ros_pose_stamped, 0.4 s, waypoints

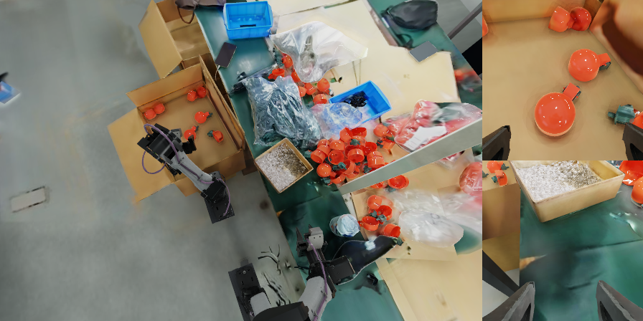R 272 -47 401, 14 86 -49, 99 -17 -2, 44. L -68 537 274, 36 78 -52, 93 -29 20, 82. Camera 46 42 1336, 10 26 -96, 94 -35 0
right_pose: {position: {x: 0.2715, y: -0.0473, z: 0.4009}, orientation: {x: -0.663, y: -0.553, z: -0.381, w: 0.331}}
right_gripper: {position: 0.0442}
left_pose: {position: {x: -0.0684, y: 0.5371, z: 0.2744}, orientation: {x: -0.673, y: -0.556, z: -0.440, w: 0.213}}
left_gripper: {position: 0.0817}

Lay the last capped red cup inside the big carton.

right_pose: {position: {x: 0.2718, y: -0.0472, z: 0.4010}, orientation: {x: -0.665, y: -0.551, z: -0.377, w: 0.335}}
right_gripper: {position: 0.0455}
left_pose: {position: {x: -0.0682, y: 0.5368, z: 0.2799}, orientation: {x: -0.673, y: -0.552, z: -0.442, w: 0.217}}
left_gripper: {position: 0.0824}
